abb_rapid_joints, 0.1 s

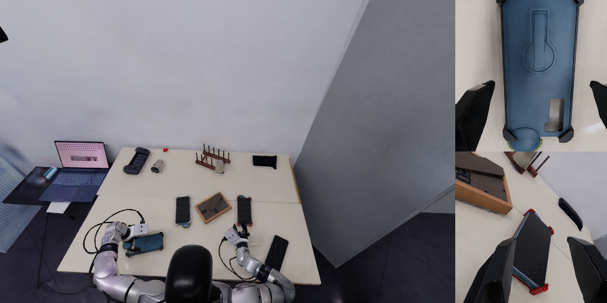R joints -23 -53 48 -28 20 29 -42, 331 -150 94, 98 8 -17, 18 -71 68, 45. L joints -55 83 -61 37 -25 -11 -75, 263 318 60, 6 -32 -94, -98 -21 1, 82. Camera -101 -68 1036, 70 -3 -71, -2 -100 2
T_ROB_R: MoveAbsJ [-22.7,-53.2,47.7,-27.7,20.4,28.5,-42.4], vmax, fine, tool0;
T_ROB_R: g_MoveTo 44.8;
T_ROB_L: MoveAbsJ [-54.5,83.3,-61.2,36.6,-25.2,-11.2,-75.4], vmax, fine, tool0;
T_ROB_L: g_MoveTo 82.1;

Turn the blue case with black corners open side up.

T_ROB_R: MoveAbsJ [-22.2,-53.2,48.1,-27.5,19.7,28.2,-42.4], vmax, fine, tool0;
T_ROB_R: g_MoveTo 44.7;
T_ROB_L: MoveAbsJ [-54.7,83.0,-61.5,37.4,-24.6,-11.3,-75.8], vmax, fine, tool0;
T_ROB_L: g_MoveTo 82.8;
